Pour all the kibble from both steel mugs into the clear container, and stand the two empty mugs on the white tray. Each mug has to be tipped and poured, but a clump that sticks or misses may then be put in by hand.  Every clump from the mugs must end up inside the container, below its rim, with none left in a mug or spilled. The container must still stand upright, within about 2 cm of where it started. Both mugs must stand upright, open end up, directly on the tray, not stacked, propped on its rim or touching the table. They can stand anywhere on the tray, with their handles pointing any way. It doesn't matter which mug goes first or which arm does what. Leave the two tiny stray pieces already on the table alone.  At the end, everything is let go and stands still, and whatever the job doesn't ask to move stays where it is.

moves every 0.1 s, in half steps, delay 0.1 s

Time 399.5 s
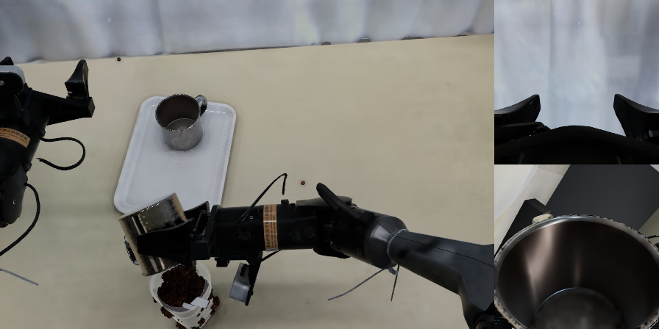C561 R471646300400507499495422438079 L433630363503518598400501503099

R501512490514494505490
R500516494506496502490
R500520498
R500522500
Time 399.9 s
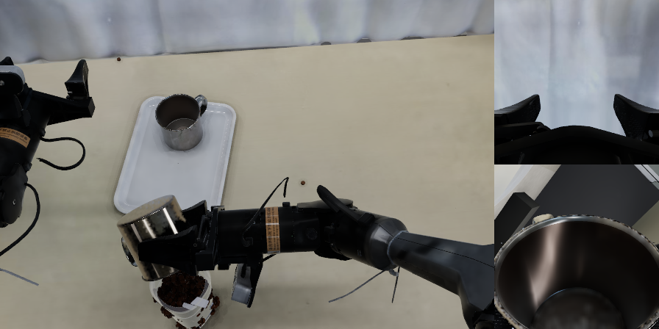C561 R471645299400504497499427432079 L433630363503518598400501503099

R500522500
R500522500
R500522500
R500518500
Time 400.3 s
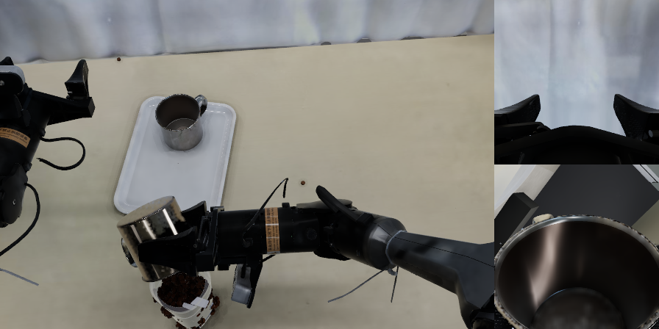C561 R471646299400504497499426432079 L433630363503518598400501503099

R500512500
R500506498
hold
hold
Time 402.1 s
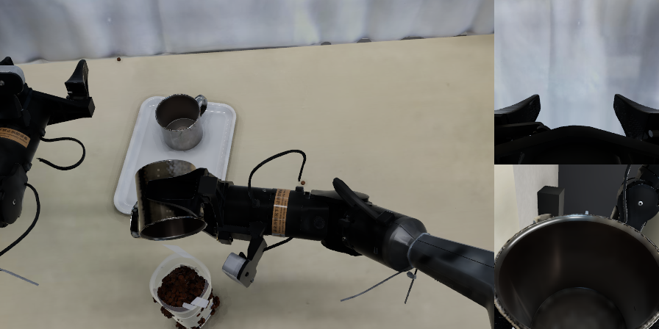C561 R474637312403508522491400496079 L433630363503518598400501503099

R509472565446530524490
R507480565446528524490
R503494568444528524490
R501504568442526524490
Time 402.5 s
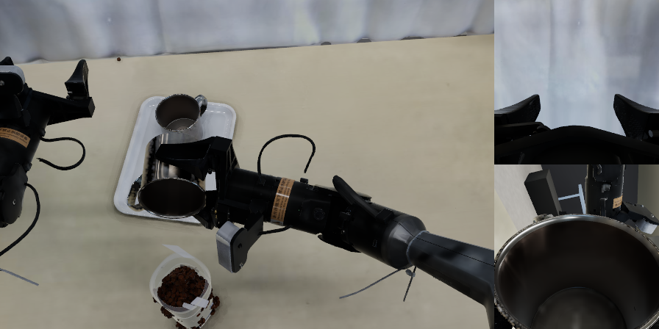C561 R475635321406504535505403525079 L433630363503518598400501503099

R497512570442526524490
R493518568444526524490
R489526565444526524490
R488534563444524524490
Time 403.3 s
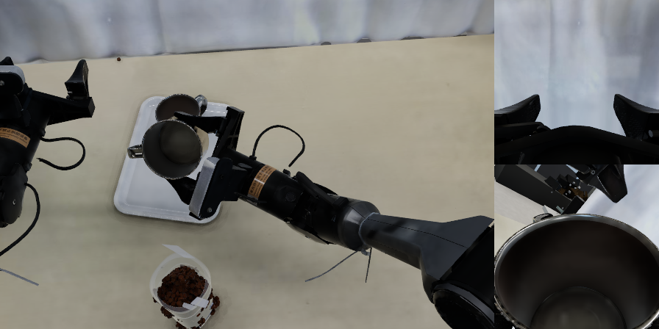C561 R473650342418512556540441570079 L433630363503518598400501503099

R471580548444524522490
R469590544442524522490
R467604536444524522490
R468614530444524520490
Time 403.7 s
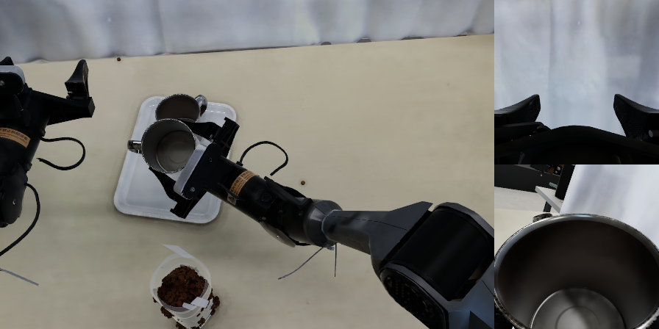C561 R469667350425523562555470578079 L433630363503518598400501503099

R470612522453520519490
R473606516459518515490
R477580510471512512490
R479556507481508509490
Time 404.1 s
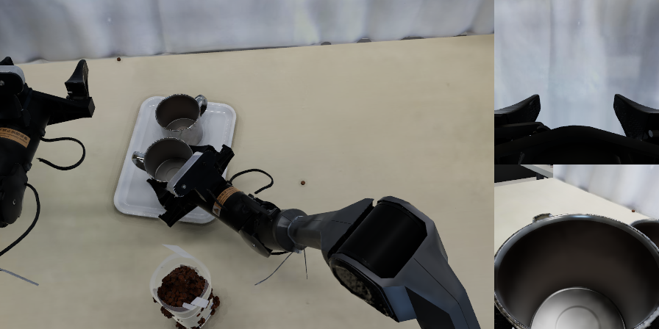C561 R467686352430533563565491576079 L433630363503518598400501503099

R484530505489504507490
R486514505496504506490
R490506505
R492504501
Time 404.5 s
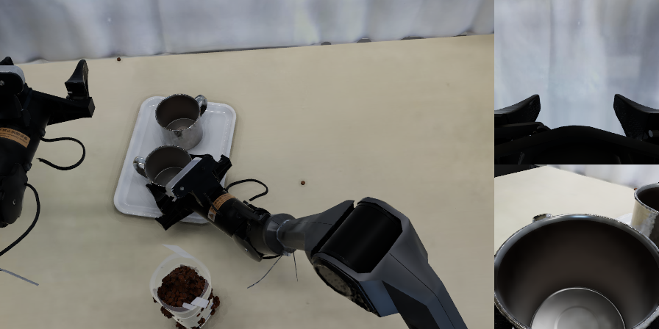C561 R466692353431534564568498574079 L433630363503518598400501503099

R494506500498498500522
R494506498498498500522
R494506498498498500519
R494500500
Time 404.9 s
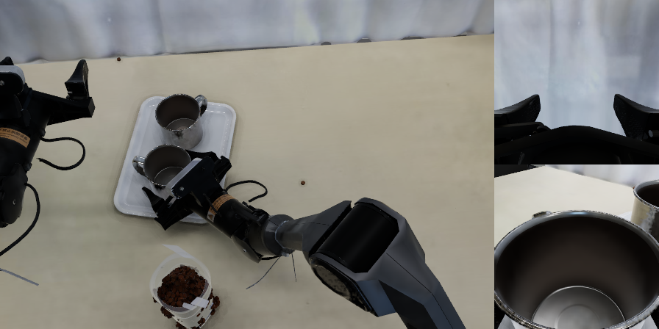C561 R466694353432535564568498573099 L433630363503518598400501503099

R494498500
R494496500
R494496500
R498494496
R505492490
R518478479498498498500
R528462470
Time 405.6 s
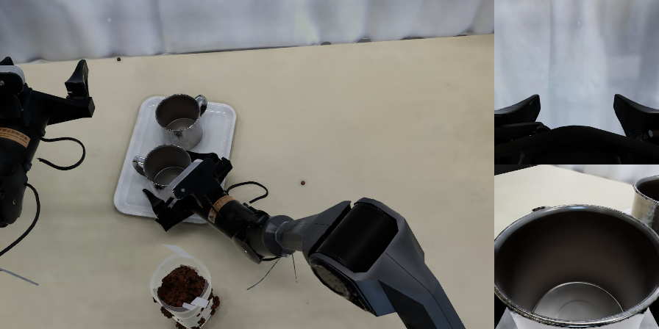C561 R466694352432535564568498573099 L433630363503518598400501503099

R537438462496498496500
R543424457496498496500
R543430457494498494500
R539440459494498494500
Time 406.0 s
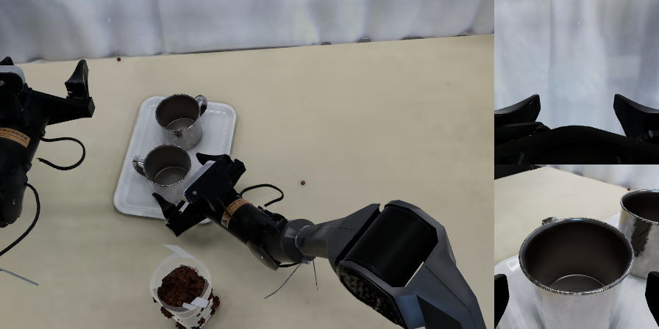C561 R474683346433538564568498573099 L433630363503518598400501503099

R528462468494498494500
R522476475496498494500
R511488485496498496500
R505494488
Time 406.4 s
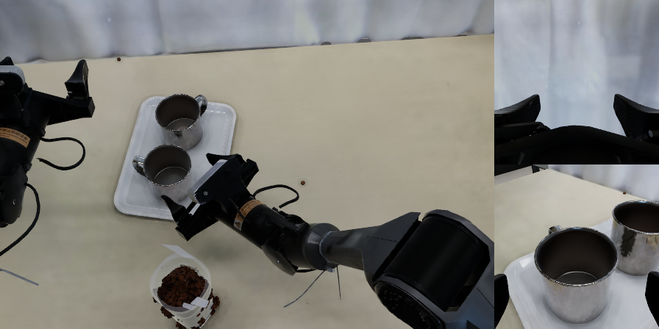C561 R478678342433540563568498573099 L433630363503518598400501503099

R501496492
R500496494
R498496494
R498494494
R498494494
R498494496
R498496496
R498496496
R498494496
R498494496
R500496496
R500496496
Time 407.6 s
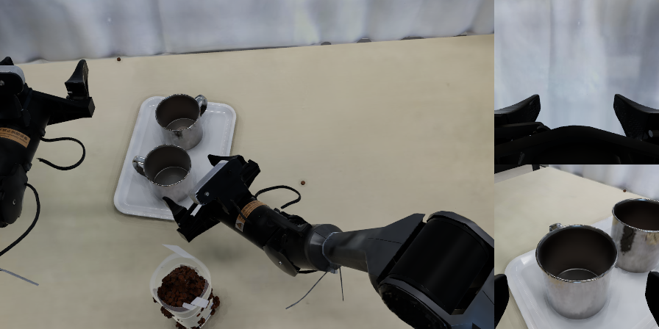C561 R478678342433541563568498573099 L433630363503518598400501503099

R498494496
R500494496
R500496496
R498496496
R500496496
R500494496
R500494496
R500494496
R498496496
R498496496
R500496496
R500496496
R498496496
R498498496
R498498496
R498498496
R498498496
R498498496
R498498496
R498498496
hold
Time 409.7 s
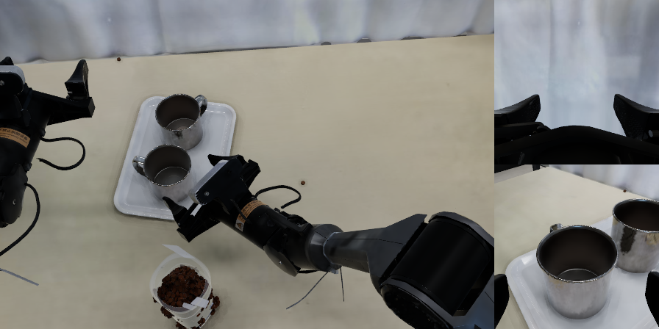C561 R478678342433541562568498573099 L433630363503518598400501503099

hold
hold
hold
hold
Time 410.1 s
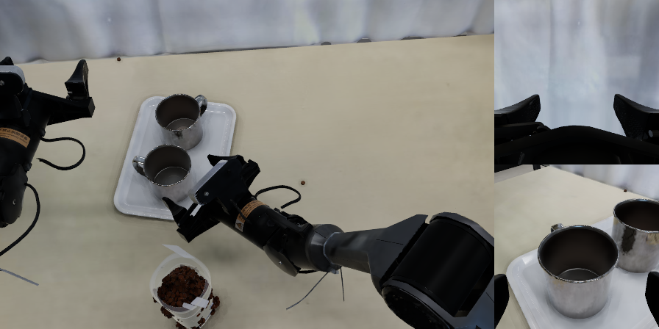C561 R478678341433541562568498574099 L433630363503518598400501503099

done
